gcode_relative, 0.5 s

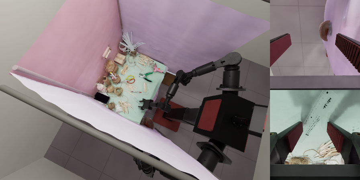R 501 112 24, 43 11 -90, -22 98 1, 52. L 368 478 180, -1 1 -100, 2 -100 -1, 86. Camera 531 206 1232, 7 -18 -98, -91 -42 1

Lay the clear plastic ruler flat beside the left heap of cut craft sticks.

T1 G91 G1 X1.6 Y-1.9 Z-3.9 A0.0 B0.0 C0.0 S53.7
